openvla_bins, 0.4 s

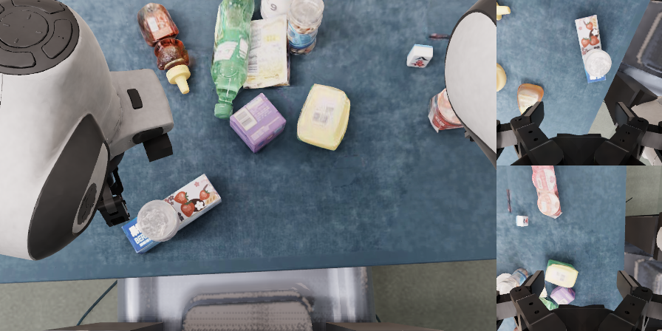R 248 -79 568, -2 24 97, -2 97 -24, 85. L -178 14 645, -10 31 95, 37 89 -25, 85. Camera 855, 0 -26 -97

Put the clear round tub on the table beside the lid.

128 128 128 128 128 128 255 153 166 184 122 102 90 255
